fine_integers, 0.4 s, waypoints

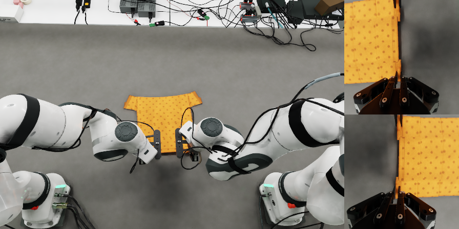R 173 -113 43, 0 9 -100, 100 6 1, 11. L 161 103 38, 0 -8 -100, -100 -6 0, 12. Camera -49 4 1023, 39 -3 -92, -1 -100 3
17296,-11286,4272,-21095,-22427,-1067,1130,16086,10326,3783,22464,-21080,933,1161

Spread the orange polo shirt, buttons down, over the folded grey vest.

21103,-11173,10953,-21146,-22605,-1300,17,19810,11006,10727,22553,-21285,1311,36
